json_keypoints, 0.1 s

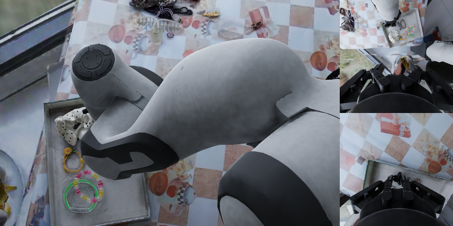R 364 80 37, -1 -3 -100, -84 -54 2, 26. L 335 300 328, 3 1 -100, -100 4 -2, 85. Camera 86 -73 952, 34 5 -94, 14 -99 0
{"right": {"points": [365.1, 82.8, 157.4, 383.3, 92.1, 36.9, 344.8, 67.4, 37.9]}, "left": {"points": [332.4, 298.5, 447.9, 283.0, 302.2, 326.6, 387.9, 298.4, 329.2]}}

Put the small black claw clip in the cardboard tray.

{"right": {"points": [369.2, 93.3, 152.8, 377.4, 97.8, 32.7, 360.4, 87.3, 32.8]}}
